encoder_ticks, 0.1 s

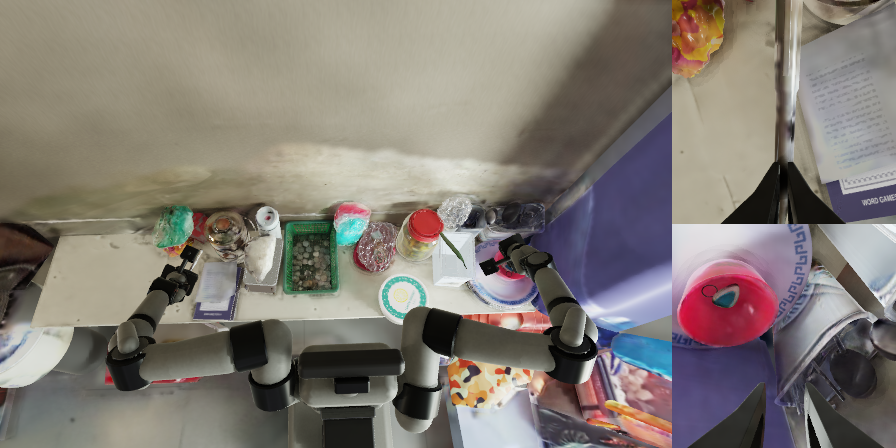R joints -30 112 -44 -109 -25 -13 -27, 367 -535 260, 43 -21 -88, 85 42 31, 21. L joints -49 92 -73 -98 56 17 -9, 356 493 168, 48 6 -88, -36 -90 -26, 4. Camera -90 35 1350, 46 -3 -89, -4 -100 1
1705,3321,1544,803,1764,1898,1746,21,1493,3096,1215,933,2684,2240,1941,4

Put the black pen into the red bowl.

1716,3393,1546,724,1760,1894,1803,22,1480,3131,1196,902,2585,2177,1900,0
